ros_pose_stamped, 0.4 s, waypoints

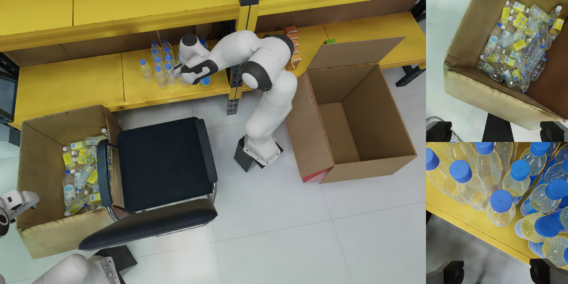R 504 -444 598, 18 1 -98, -1 -100 -2, 60. L 325 534 689, -2 1 -100, -1 -100 -1, 78. Camera -223 -28 1734, 26 -22 -94, -63 -77 0
right_pose: {position: {x: 0.5040, y: -0.4442, z: 0.5979}, orientation: {x: -0.996, y: 0.007, z: -0.089, w: 0.007}}
right_gripper: {position: 0.0599}
left_pose: {position: {x: 0.3248, y: 0.5336, z: 0.6886}, orientation: {x: -1.000, y: 0.007, z: 0.008, w: 0.006}}
left_gripper: {position: 0.0780}

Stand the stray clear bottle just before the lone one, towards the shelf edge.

right_pose: {position: {x: 0.5718, y: -0.4553, z: 0.5960}, orientation: {x: -0.995, y: -0.025, z: -0.101, w: 0.004}}
right_gripper: {position: 0.0620}
